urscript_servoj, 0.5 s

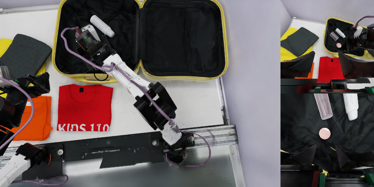R joints 38 118 99 -36 6 12, 405 -4 104, 52 26 -82, 41 -91 -3, 74. L joints -29 48 44 -14 -23 -21, 294 207 254, 96 -7 -28, -1 -97 23, 91. Camera 66 -159 885, 20 -2 -98, -10 -100 0
servoj([0.6546, 2.0650, 1.7221, -0.6303, 0.1120, 0.2095]) # right
rq_move(47) # right
servoj([-0.5069, 0.8381, 0.7704, -0.2459, -0.4029, -0.3698]) # left
rq_move(0) # left

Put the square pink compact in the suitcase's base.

servoj([0.7020, 1.7584, 1.5598, -0.8599, 0.3208, 0.5707]) # right
rq_move(46) # right
